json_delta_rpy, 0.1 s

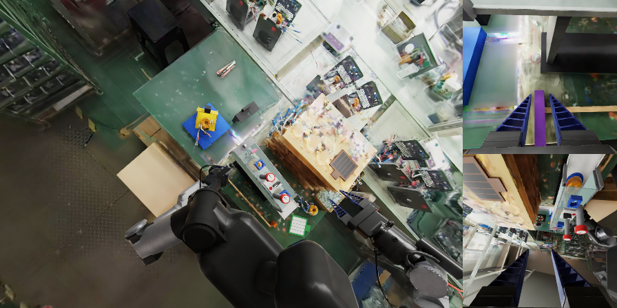R 363 -88 444, 17 69 -70, -98 7 -17, 48. L 175 233 23, 66 -4 -75, -3 -100 2, 39. Camera 75 312 1058, 18 -4 -98, 71 -68 16

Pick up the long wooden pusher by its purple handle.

{"right": {"grip": 0.45}, "left": {"position": {"x": -0.1, "y": 1.0, "z": -0.8}, "rotation": {"roll": 0.2, "pitch": 0.4, "yaw": 0.4}, "grip": 0.00}}
